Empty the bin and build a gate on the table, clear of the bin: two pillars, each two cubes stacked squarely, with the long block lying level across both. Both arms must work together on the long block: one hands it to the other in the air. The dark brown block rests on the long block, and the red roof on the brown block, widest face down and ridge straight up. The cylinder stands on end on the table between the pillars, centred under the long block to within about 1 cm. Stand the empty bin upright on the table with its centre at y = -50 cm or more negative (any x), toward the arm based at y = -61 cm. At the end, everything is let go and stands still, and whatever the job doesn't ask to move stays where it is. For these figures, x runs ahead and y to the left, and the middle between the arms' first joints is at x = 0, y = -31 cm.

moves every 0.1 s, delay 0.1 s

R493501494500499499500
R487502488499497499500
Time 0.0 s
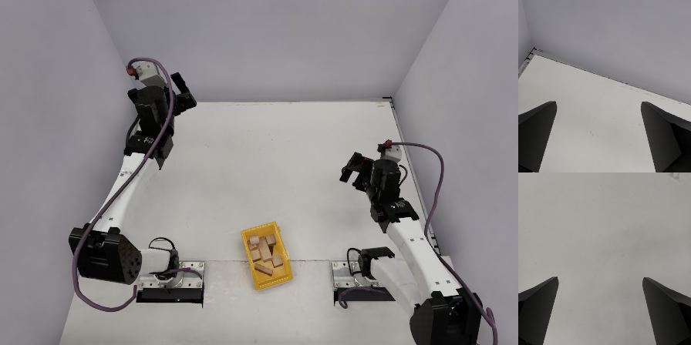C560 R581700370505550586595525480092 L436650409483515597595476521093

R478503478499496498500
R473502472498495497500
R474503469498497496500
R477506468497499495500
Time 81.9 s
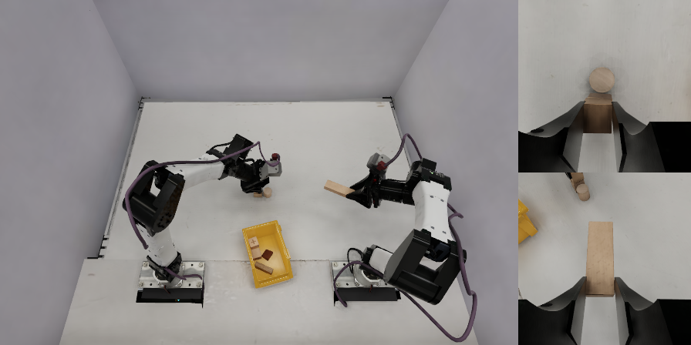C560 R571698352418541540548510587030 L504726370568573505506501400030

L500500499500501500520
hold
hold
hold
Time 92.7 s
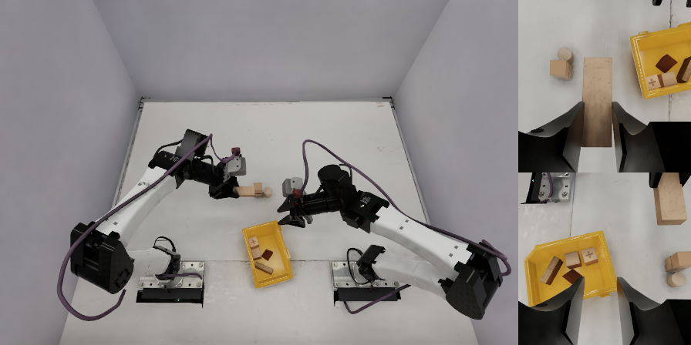C560 R515695329410544495496504600035 L484694350580560503507496400030

R490526481505495481500 L452510498499491507490
R489525481505495481500 L452510498499491507490
R489525481506495481500 L451512497499491507490
R489525481506494481500 L452512496498491508490
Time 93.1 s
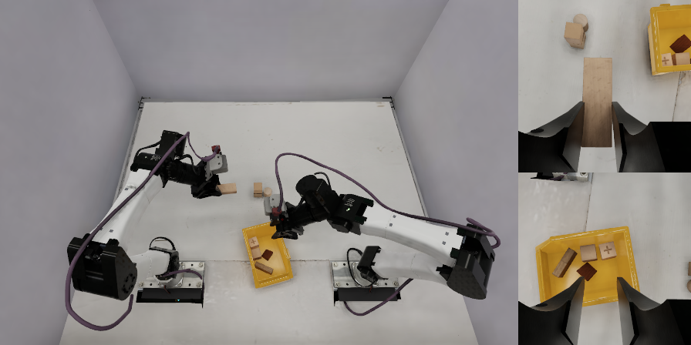C560 R510700320420558488487503599035 L470695353577563514520497402030

R490525480506494481500 L452512496498491508490
R490525481506494481500 L452511496498491508490
R491524482506494482500 L455510496499492507490
R490530488506495485500 L462509496499493506490
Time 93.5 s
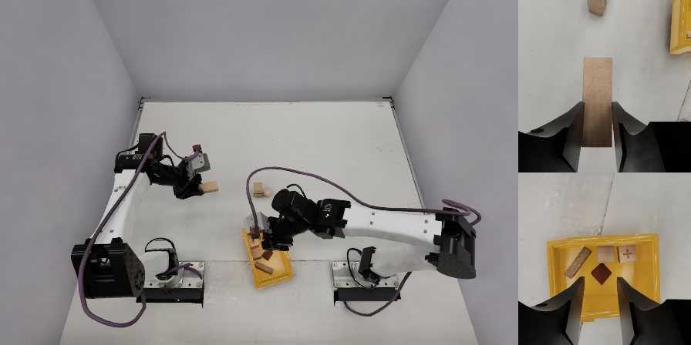C560 R504706311432571482477503597035 L455698355570567523533499405030

R491535494505497487500 L470508495498495506490
R495531500504499491500 L481506494498498504490
R494527506504500495500 L489505493497500503490
R491520510505500500500 L495504493497501502490
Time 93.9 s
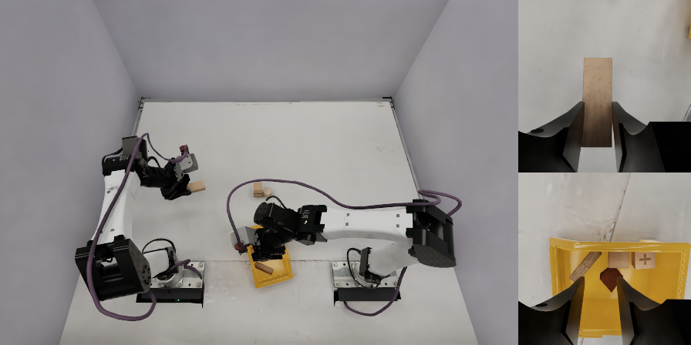C560 R503715308444580480473506596035 L446699356566569529539502408030

R489520511505500502500 L497503493496501501490
R492522511504500501500 L498503494496500501490
R495522510504500501500 L498502494496500501490
R499520508503500500500 L498501496
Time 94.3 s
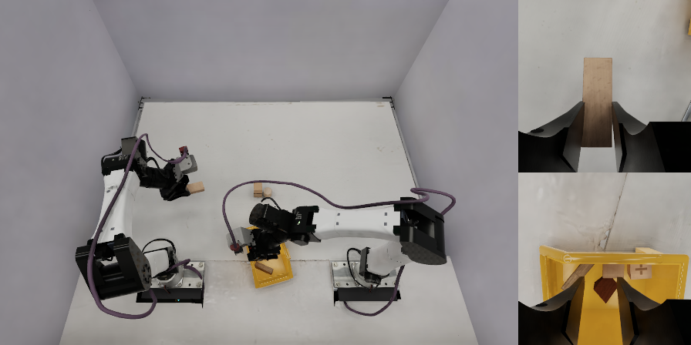C560 R499718309443580480473504596035 L446700355566570528538501408030

R501520507503500499500 L498500497
R502520507503500499500
R503521506503500499500
R504522506503500498500
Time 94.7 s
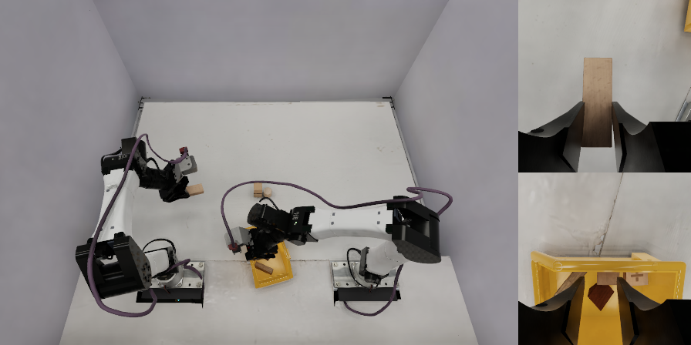C560 R497721310442579481473503596035 L445700353565571526538499408030

R504521506
R504518505
R505515505
R506513504
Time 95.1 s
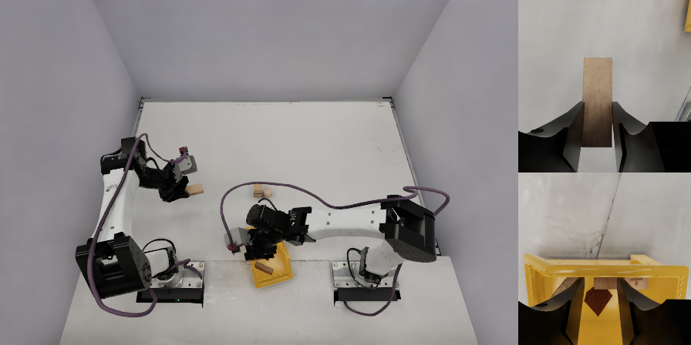C560 R497723311442579481473503596035 L445700354565571526538499408030

R506513504
R507513503
R507513503
R507512503
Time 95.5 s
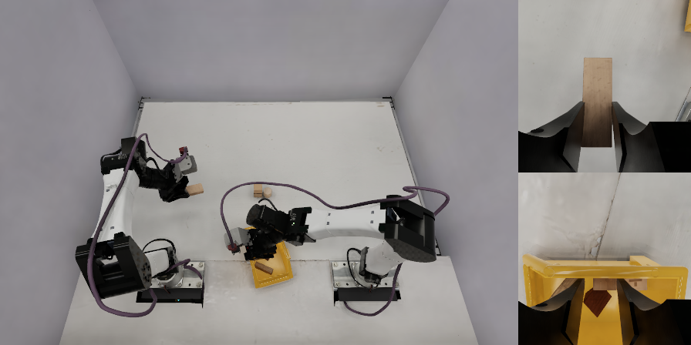C560 R497724311442579481473503596035 L445700354565571526538499408030

R504508503
R501503503
hold
hold
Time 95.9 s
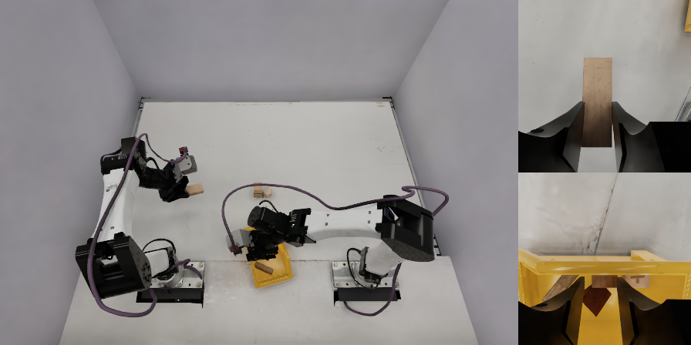C560 R498726312444581483473501596035 L445700354565571526538499408030

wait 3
R501501500
R501502501
R501503501
R500505501
R500508500
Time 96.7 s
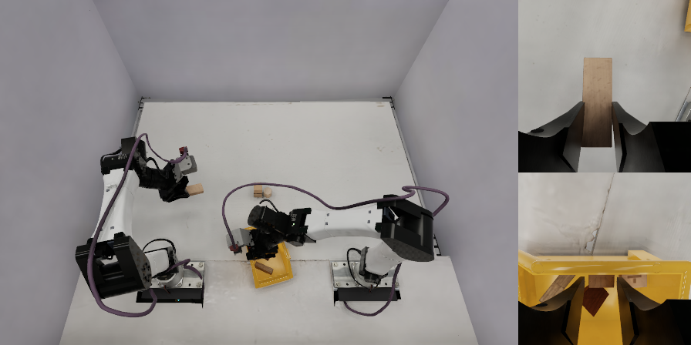C560 R498727312443581484473501596035 L445700354565571526538499408030

R500509499
R500510499
R500509499
R499509499
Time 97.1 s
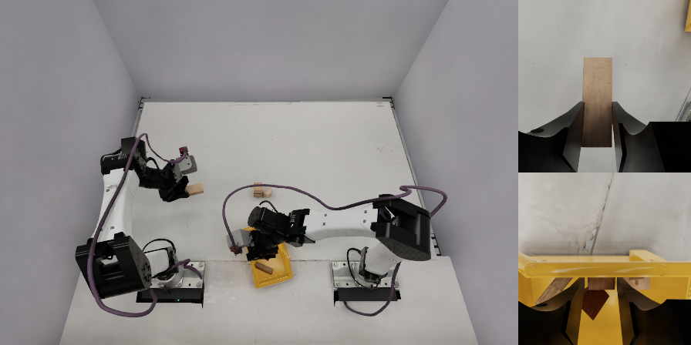C560 R499729312444581483473501596035 L445700354565571526538499408030

R499507499
R498507500
R498506500
R498505499
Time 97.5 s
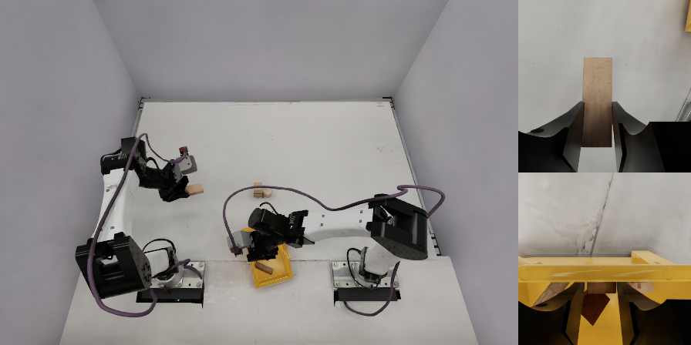C560 R499732312444581483473501596035 L445700354565571526538499408030

R499503499
hold
hold
hold
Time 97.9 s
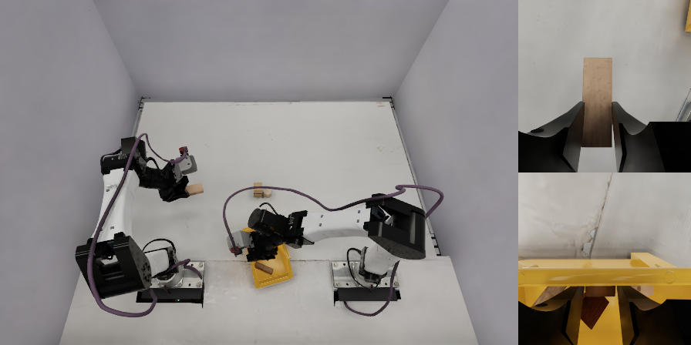C560 R498732313443581484473501596035 L445700354565571526538499408030

hold
R500501498499499501464
R501500498499499501464
R501500498499499500471
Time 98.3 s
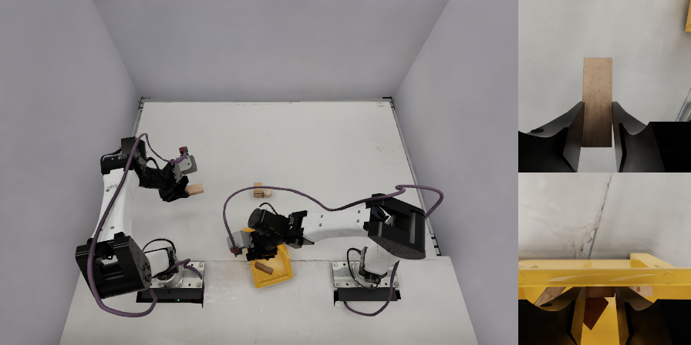C560 R498732313443581484473501596030 L445700354565571526538499408030

R501500498499499500471
R501500498499500500471
R501500498
hold
R502499498
R502497499
R503492499
R504486499
R505476498
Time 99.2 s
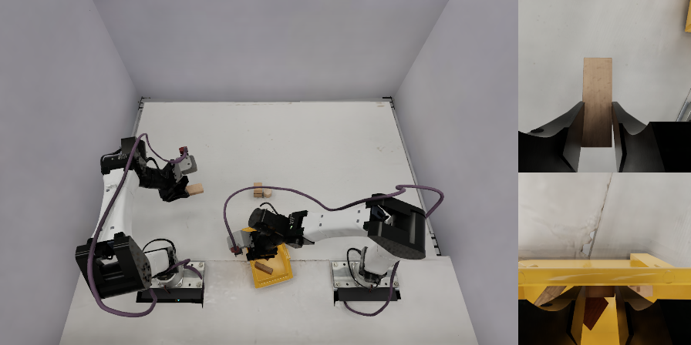C560 R498732313443580483473501596030 L445700354565571526538499408030

R506467497
R505453495500504501490
R503441494500507501490
R503434494500511502490
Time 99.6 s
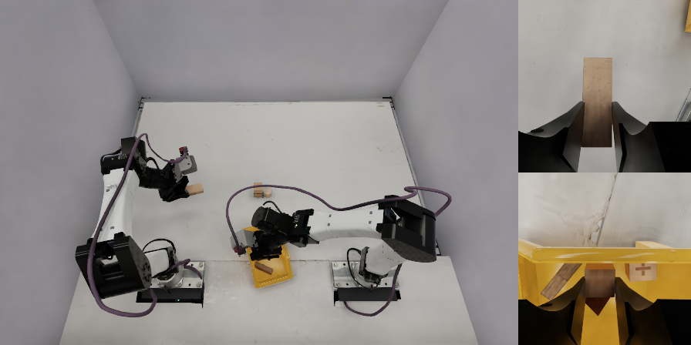C560 R502727312444581483474502596030 L445700354565571526538499408030

R505433494500513501490
R511448509500513499490
R516462526501513497490
R515476529501511496490
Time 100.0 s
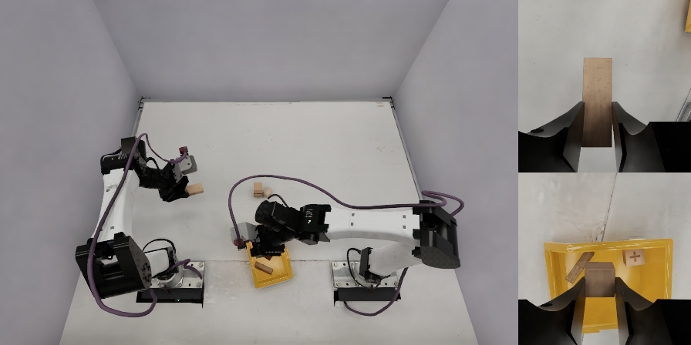C560 R502710310440579486480502598030 L445700354565571526538499408030

R515485537501509497490
R512486538502506499490
R509486544502503501490
R504486533502501502490
